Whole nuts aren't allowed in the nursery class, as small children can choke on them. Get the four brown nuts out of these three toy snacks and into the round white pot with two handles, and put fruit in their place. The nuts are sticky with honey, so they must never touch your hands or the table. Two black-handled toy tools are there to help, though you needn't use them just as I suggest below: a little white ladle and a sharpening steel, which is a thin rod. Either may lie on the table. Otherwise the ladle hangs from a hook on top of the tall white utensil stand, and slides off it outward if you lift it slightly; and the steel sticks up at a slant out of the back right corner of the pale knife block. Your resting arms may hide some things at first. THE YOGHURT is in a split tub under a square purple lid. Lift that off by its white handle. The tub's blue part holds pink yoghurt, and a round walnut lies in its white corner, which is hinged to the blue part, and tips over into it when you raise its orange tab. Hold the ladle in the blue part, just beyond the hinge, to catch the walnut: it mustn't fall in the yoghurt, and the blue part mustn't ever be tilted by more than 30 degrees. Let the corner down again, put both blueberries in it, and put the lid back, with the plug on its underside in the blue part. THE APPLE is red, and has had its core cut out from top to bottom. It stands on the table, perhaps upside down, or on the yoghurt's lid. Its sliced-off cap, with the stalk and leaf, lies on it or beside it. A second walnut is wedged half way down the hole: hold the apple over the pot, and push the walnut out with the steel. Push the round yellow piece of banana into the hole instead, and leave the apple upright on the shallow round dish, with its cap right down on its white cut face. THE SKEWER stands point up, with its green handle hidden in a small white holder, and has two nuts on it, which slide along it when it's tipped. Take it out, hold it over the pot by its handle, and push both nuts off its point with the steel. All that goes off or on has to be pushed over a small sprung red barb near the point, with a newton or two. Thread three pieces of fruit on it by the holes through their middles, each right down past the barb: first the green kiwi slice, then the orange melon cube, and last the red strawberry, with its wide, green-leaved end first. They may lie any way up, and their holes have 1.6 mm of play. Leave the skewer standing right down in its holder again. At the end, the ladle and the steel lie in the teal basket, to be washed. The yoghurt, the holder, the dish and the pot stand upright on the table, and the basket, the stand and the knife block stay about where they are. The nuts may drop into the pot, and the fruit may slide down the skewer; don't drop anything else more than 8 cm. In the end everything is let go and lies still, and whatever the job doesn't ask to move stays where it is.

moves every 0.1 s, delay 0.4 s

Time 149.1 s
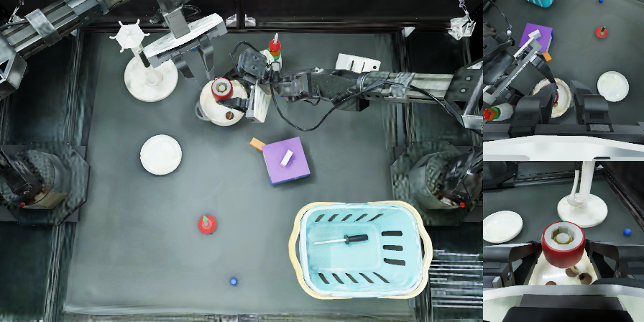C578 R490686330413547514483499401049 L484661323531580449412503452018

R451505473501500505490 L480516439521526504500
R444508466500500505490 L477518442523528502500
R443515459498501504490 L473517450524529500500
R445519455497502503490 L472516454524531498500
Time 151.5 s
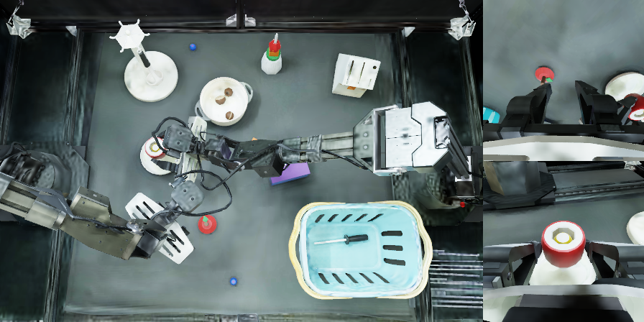C578 R452698298410540517481500402049 L467692256517597518429500570034

hold
hold
R500504500
R500508500
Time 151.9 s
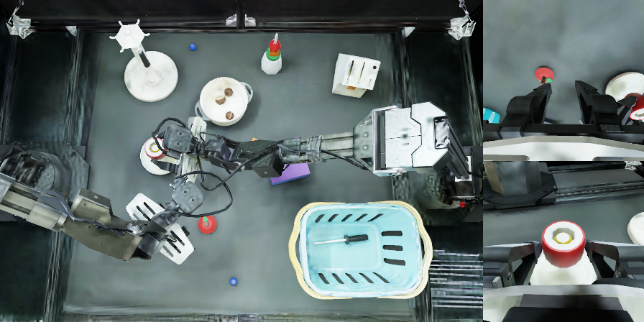C578 R452698298410540517481500402049 L467692256518597518429499570034

R500513500
R499515500
R499514500
R499510500
R500509500
R500507500
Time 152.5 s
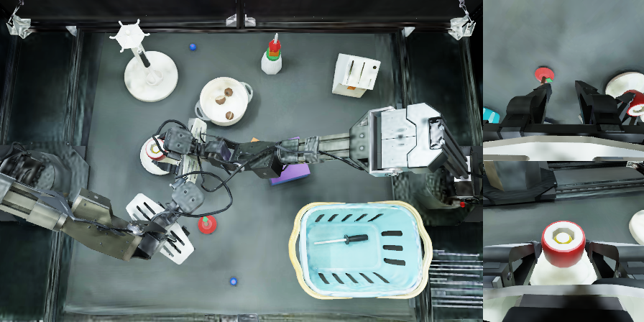C578 R452701298410540517481501402049 L467692256518597518429499570034

R500507500
R500507500
R499506500
R499504500
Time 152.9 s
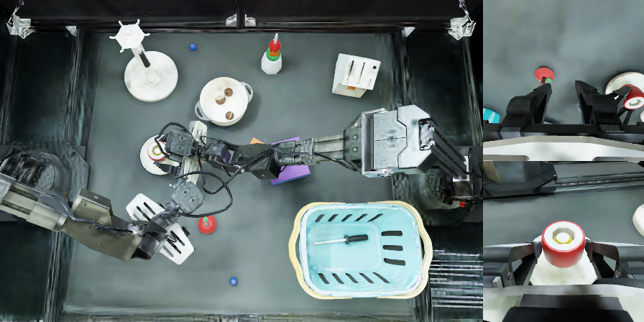C578 R452705298410540517482501402049 L467692256518597518429499571034

hold
hold
hold
hold
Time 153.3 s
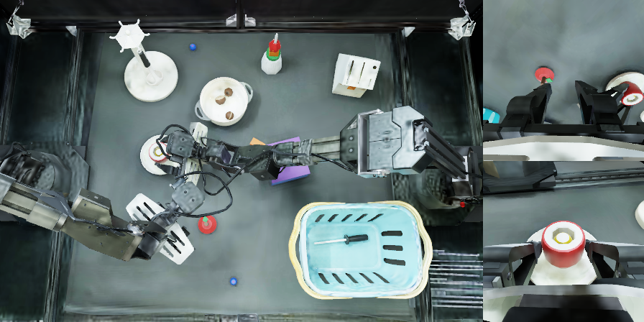C578 R452707298410540517482501402049 L467692256518597518429499571034

hold
L507502499
L514505499
L524509499
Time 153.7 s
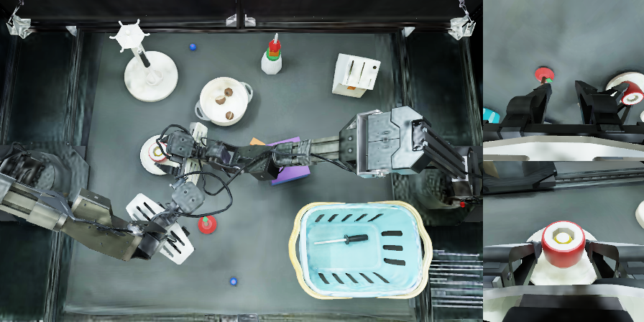C578 R451708298410540517481500402049 L467692256518597518429499571034

L532512500
R503495499500500499514 L532513503
R505491499500500499508 L529511503
R509480498500500499508 L520513502
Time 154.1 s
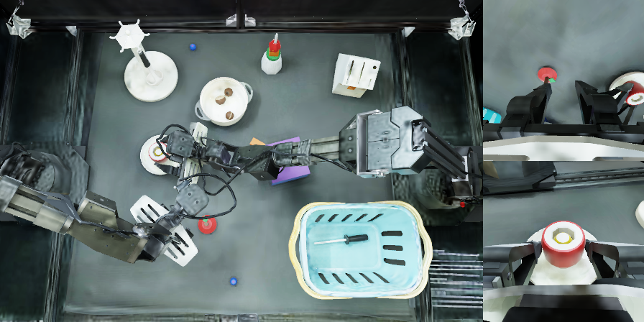C578 R451708298410540517481500402049 L469693256517597518429499571034

R512468498 L514515502
R515462499502499498495 L508518502
R517462503503499496495 L505519503
R523467508505495490485 L502517503
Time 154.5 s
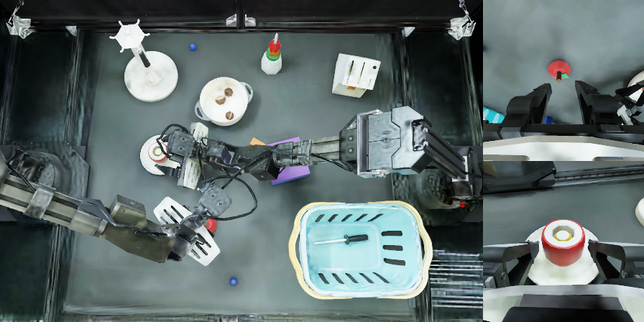C578 R452707298410541517481500402057 L480698255517597518429499571034

R528472512507491485488 L499514504
R539484518508485480490 L497510505
R548491522508482477500 L497506505
R557496519508477476500 L496504505
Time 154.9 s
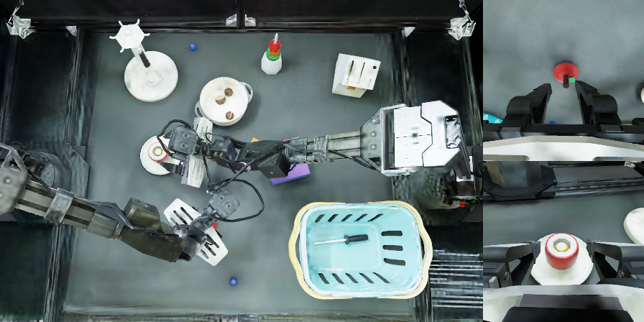C578 R456698298411542518482503402053 L483704255518597518430500571034

R563497515508474476500 L496503505
R567493508505472478500 L496502505
R570492504503471479500 L496503505
R572489500501471482500 L497501504
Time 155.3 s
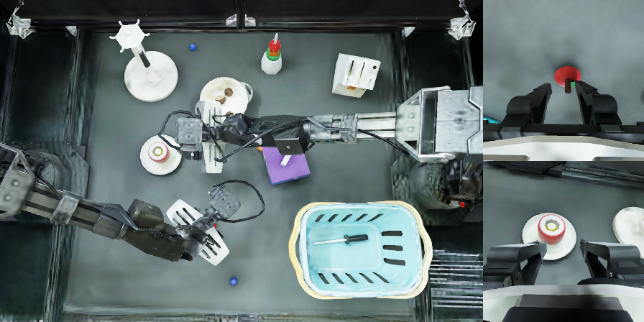C578 R469692302422563506506517402038 L483707255519597518430500571034

R572488498499471484500 L499500502
R572485494497471486500
R572485491495471488500
R566492489494474490500
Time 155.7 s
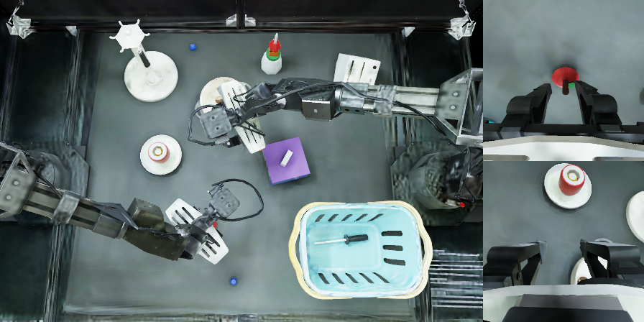C578 R490689306442581488544519412038 L483708256518597518430500571034

R559499488493476493500
R543507488493483495500
R530510490493489497500
R516509492495495498500 L500499499500500499467
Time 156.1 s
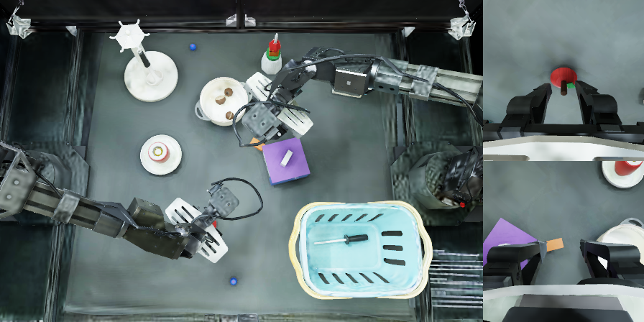C578 R513684305463588470575509434038 L482708256517597518429499571034

R510506495496498498500 L500499500500500500467
R507503497497499499500 L500499499500500500480
R506502497497499499500 L500498499500500500493
R505502497497500499500 L500499499500500500493
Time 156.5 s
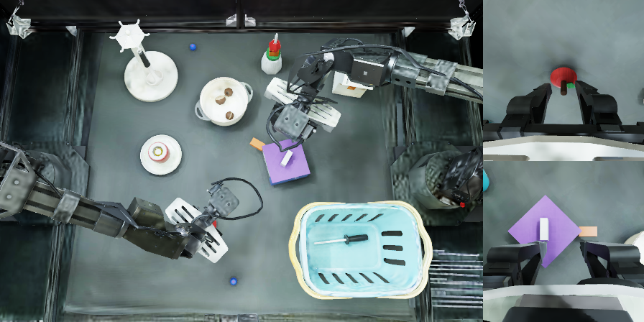C578 R526685303474588460586503450038 L482708256517597518429499571027

R505502497497500499500 L501498499500500499493
R504502498 L501498499
R502501499
hold
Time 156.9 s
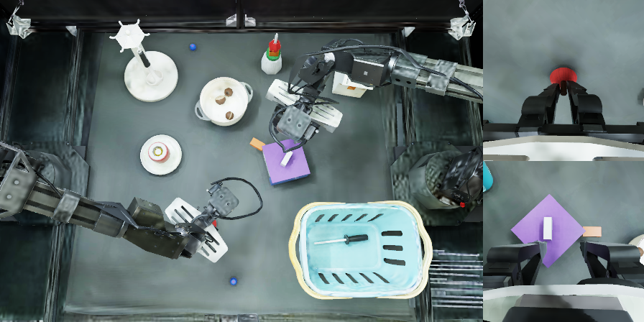C578 R527686302474587459587502451038 L482708256517597519429499570009

hold
hold
hold
hold
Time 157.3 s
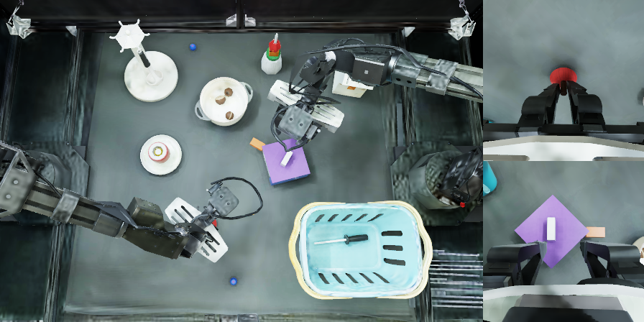C578 R528686302475587457587501451038 L482708256518597519429500570009

hold
L500495499
L500491500
L500480501
L501470500
L500467506499502500493
L499470512
L495477527499504501493
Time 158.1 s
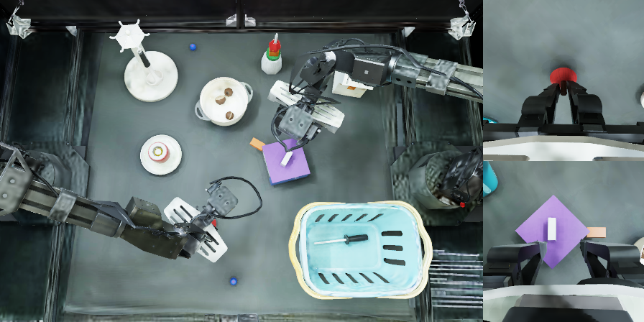C578 R528686301475587457587501451038 L482706256518597519429499570009

L491482540499506501493
L482487552499507501493
L476490557499508501493
L470493556499508501493
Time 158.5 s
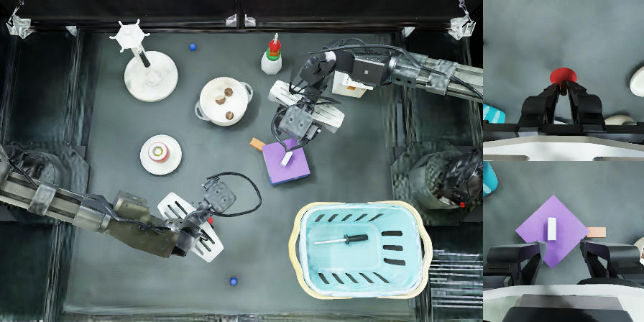C578 R528686301475587457587501451038 L481696258518597518431499573009

L467495554499509501493
L466498547500508500493
L467500541500507500493
L470502532500506500493
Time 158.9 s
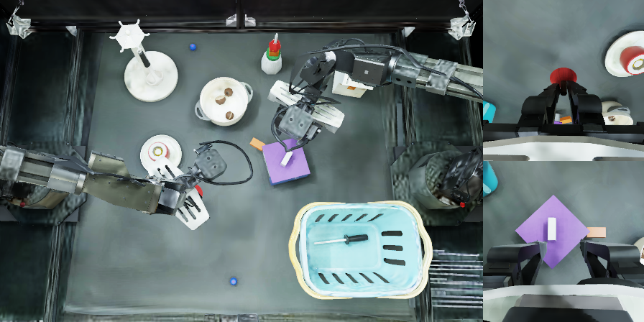C578 R528686301475587457587501451038 L474690275519597515440500580009

L473503527501506500493
L478505520500504500493
L482507516500503500493
L487510511
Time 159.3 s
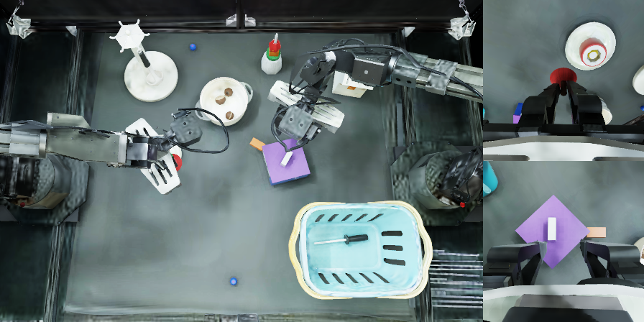C578 R528686301475587457587500451038 L462687290522597512449500586009

L491513507500501501493
L496516504
L498518502
L499516502
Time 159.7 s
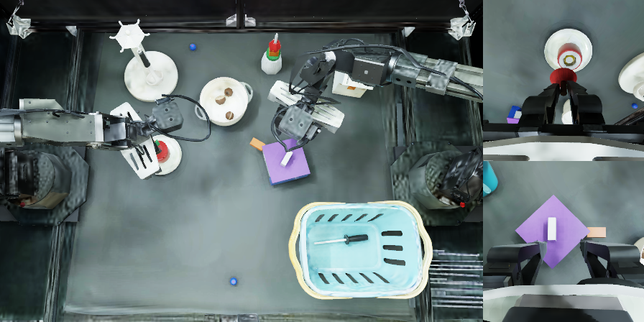C578 R528686301475587457587500451038 L455687297524596512454500589009

L499515501
L499511502
L498510502
L499508502
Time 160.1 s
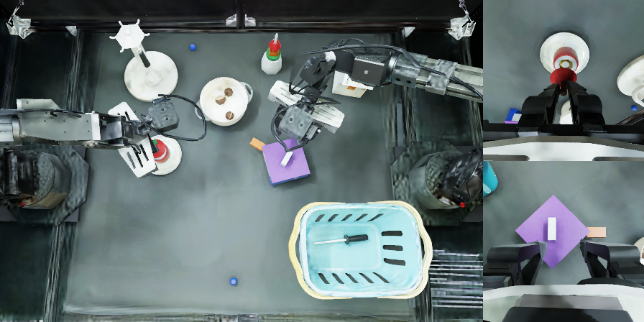C578 R528686301475587457587500451038 L453690298525596512455500589009

L498508502
L498508502
L498508502
L499507501
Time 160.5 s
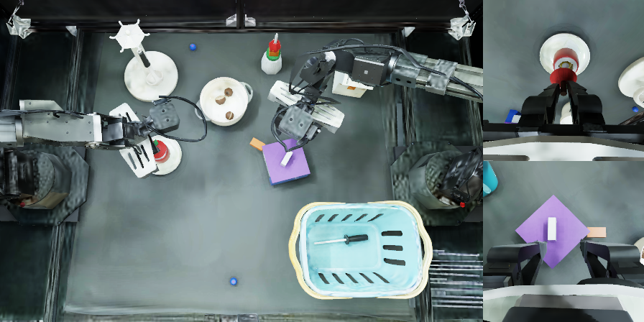C578 R528686301475587457587500451038 L454691298525596512455500589009

L499504500
L499502500
hold
hold
hold
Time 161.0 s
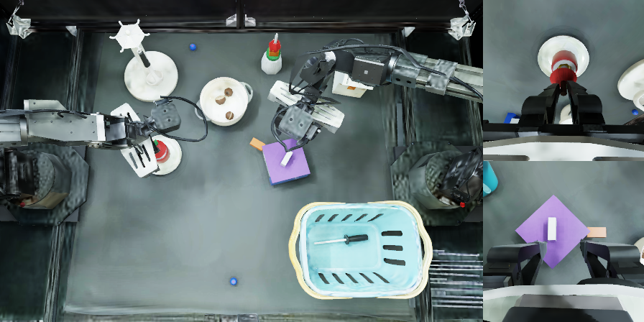C578 R528686301475587457587500451038 L453693298523596512455500589009

L499500499
L497501499
L498500499
L499499499
L500499500
hold
L500499500
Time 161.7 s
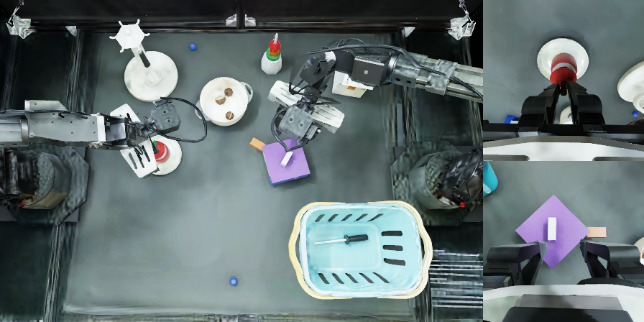C578 R528686301475587457587500451038 L452694298522597512455500589009

L500500500
L500501500
L501503500
L501504500
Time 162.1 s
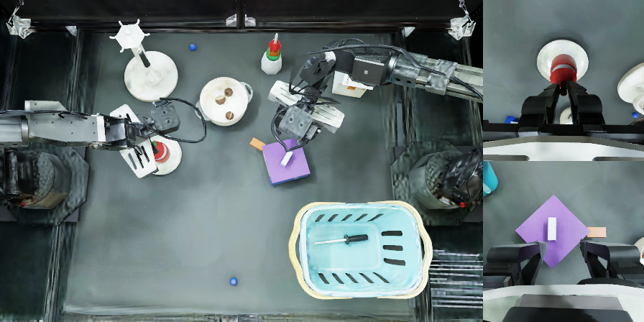C578 R528686301475587457587500451038 L452694298522597512455500589009

L500506500
L500506500
L500506500
L500506500
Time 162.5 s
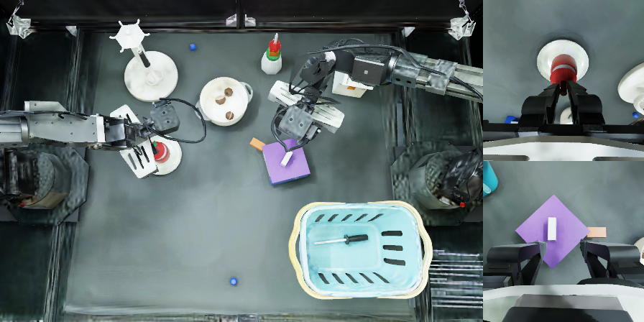C578 R528686301475587457587500451038 L452694298523597512455500589009

L501506500
L501506500
L501506500
L501504500
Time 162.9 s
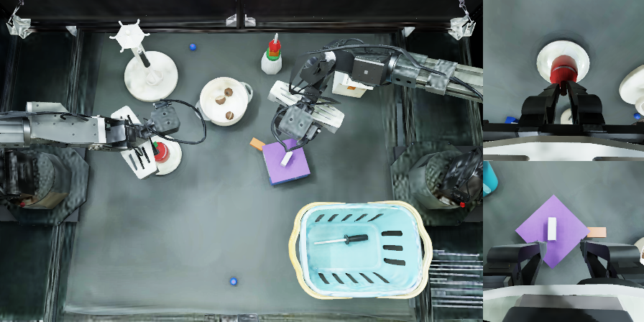C578 R528686301475587457587500451038 L452696298524596512455500590009

L500503500
L500502500
L500502500
hold
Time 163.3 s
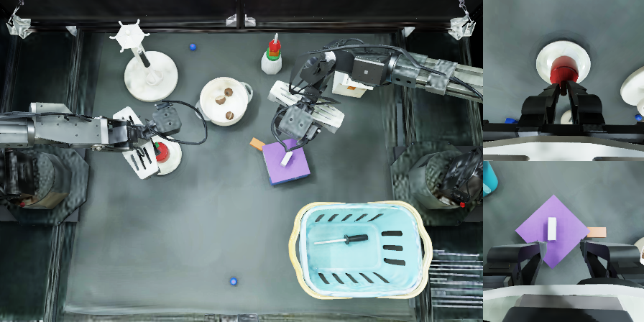C578 R528686301475587457587500451038 L453697298524596512455500590009

hold
hold
hold
hold
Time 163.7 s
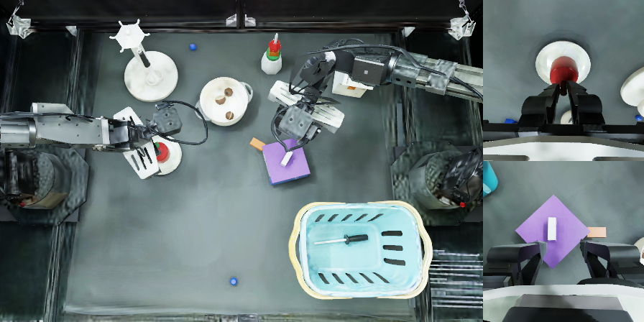C578 R528686301475587457587500451038 L453698298523597512455500589009

hold
R500502495 L500500500500500500507
R499504490
R499507482 L500500499500500500514
R500509474 L500500500500500500506
R500510477 L499497499500500500509
R500512482 L499494500
R500515489 L499485499500501500506
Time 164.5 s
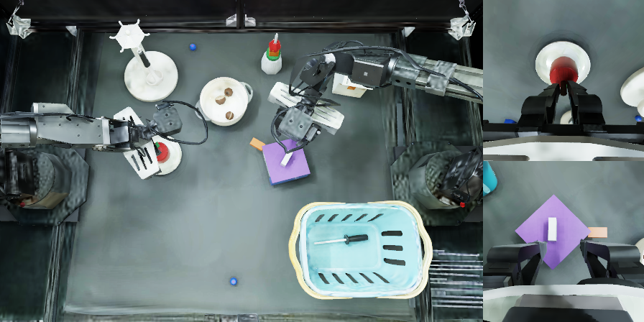C578 R528687300475587457587500451038 L453698298523597512455500589011

R500517493 L500478500
R501515496 L502479500
R500512496 L504480500
R500510496 L504481499
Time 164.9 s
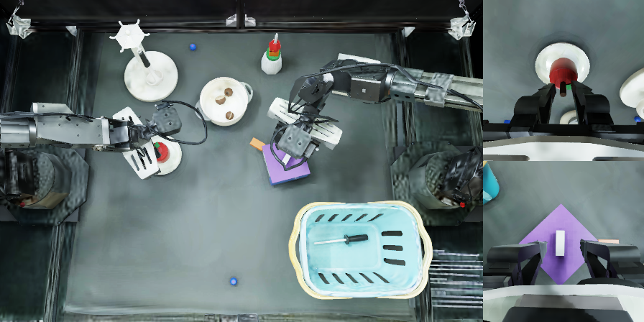C578 R528691294475587457587501451038 L452698298522597512455499589022

R501509497 L504481500
R501508497 L504483500
R501508496 L504484500
R501508496 L504485500
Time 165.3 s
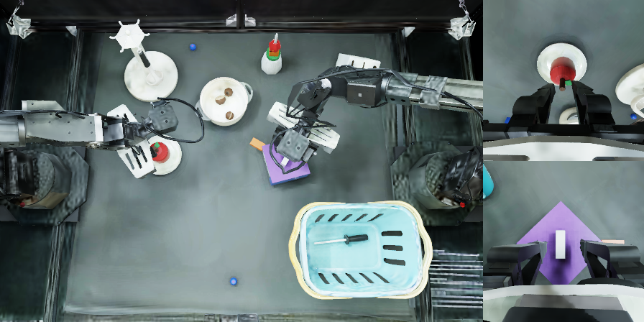C578 R528695294474587457587501450038 L451694298521597511455499589023

R501507496 L504484500
R500506497 L505486500501501497500
R501505496 L505489500
R501503496 L505491500
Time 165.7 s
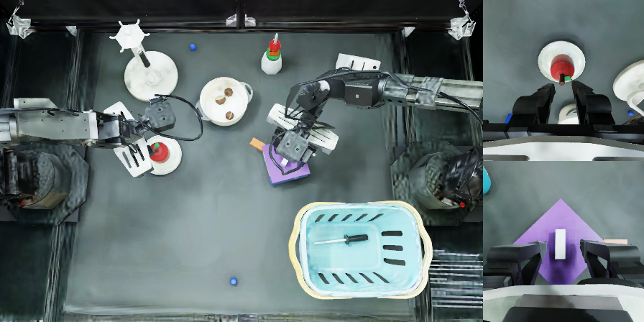C578 R528698294474587457587501450038 L450689298521597511454499589023

R501503496 L506492499
R501502496 L506492499
R501502496 L504494499
R501502497 L502496500
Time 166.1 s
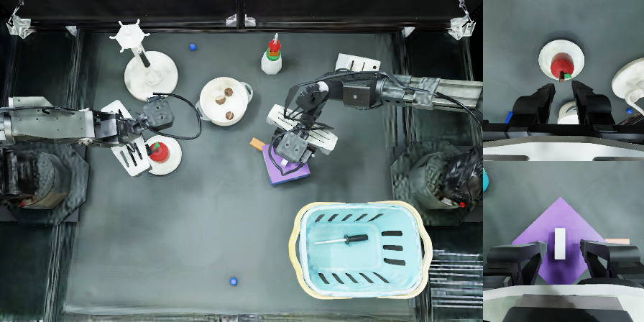C578 R528699294474587457587501450038 L450688298521597511454499589023

hold
hold
R500500499500500500462
R500500499500500500462
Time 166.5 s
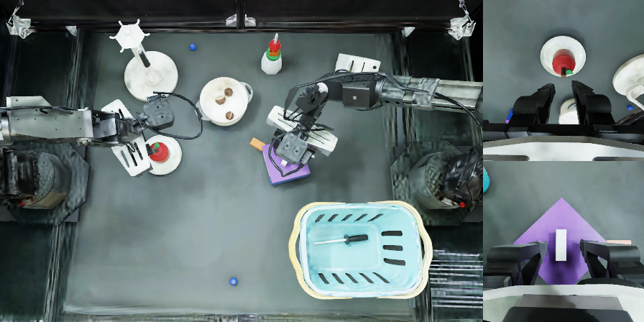C578 R528699293475587457587501450038 L451686298523597512455500589023

R500500500500501500477
R500500501500501500489
R500500501500500500489
R500499501500500500489
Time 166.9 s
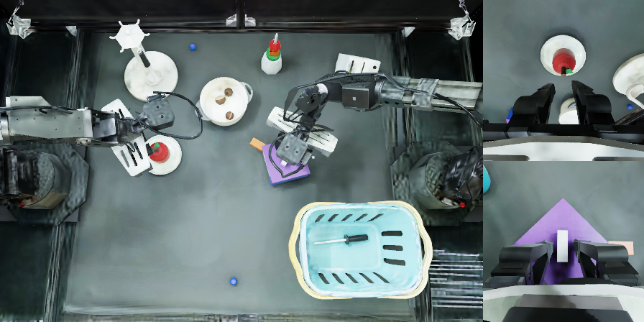C578 R528700293475587457587501451023 L451686298523597512455500589023

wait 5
R499498501
R498496501
R497495502
R496492502
R495489503
R496486502
R497483501
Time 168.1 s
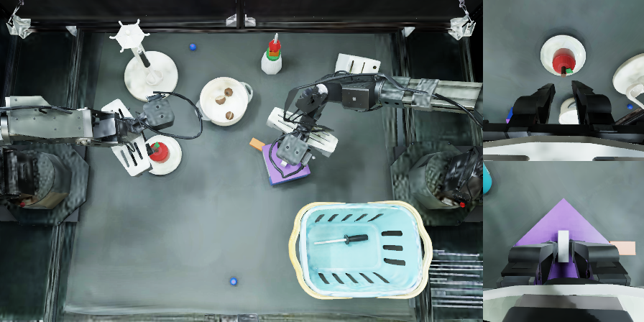C578 R528700292476587457587500451012 L451686298523597512455500589023

R496476501
R496472500
R486472495
R478475491
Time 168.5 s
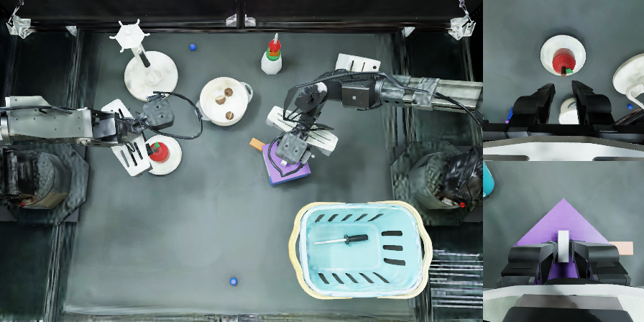C578 R528698293477587456587499451012 L451686298523597512455500589023

R468482484
R462490480
R464496481
R466503480
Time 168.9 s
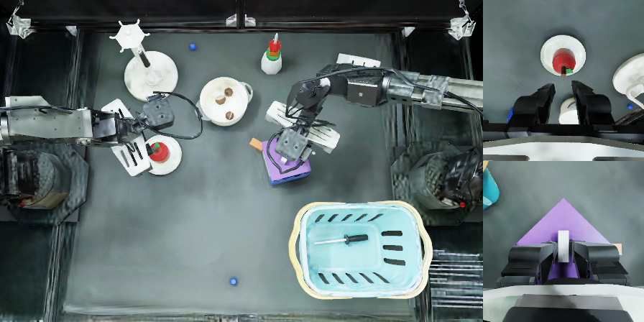C578 R526690292476587457587499450012 L451686298523597512455500589023

R466509479
R466512479
R469516478
R470516478
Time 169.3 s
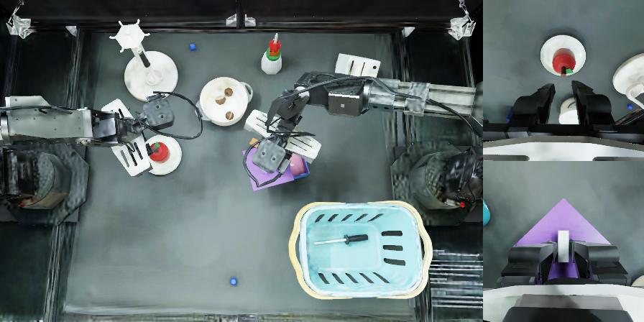C578 R515688286476587456587499451012 L451686298523597512455500589023

R475516482
R481516485
R486516491
R490515494
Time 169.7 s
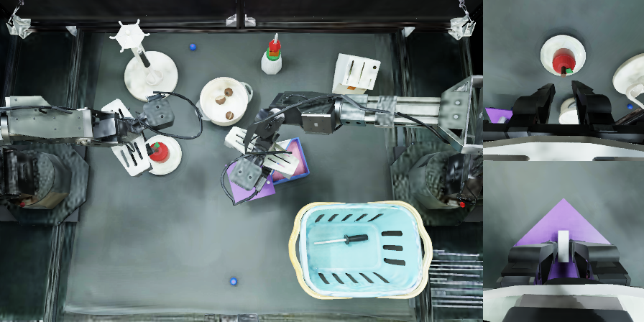C578 R506694279477587457587499451012 L451686298523597512455500589023

R492512497
R494509497
R496507496
R497507497
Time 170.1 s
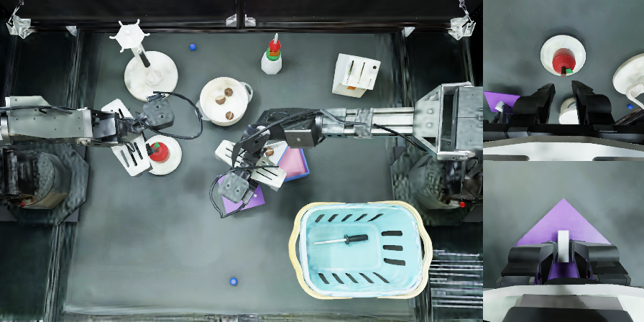C578 R501702275477587457587499451012 L451686298523597512455500589023

R499507497
R499507497
R499506497
R500505497
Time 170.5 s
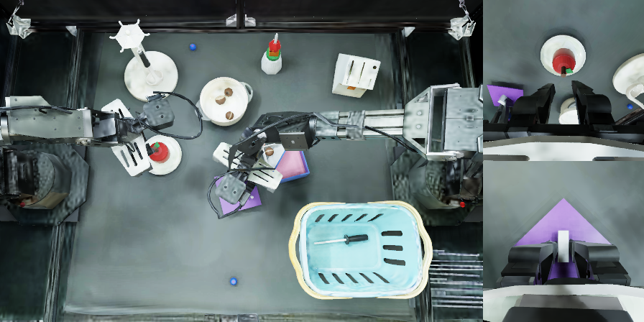C578 R499706274475587457587500450012 L451686298523597512455500589023

R499504497
R500502497
R500501497
R499499497
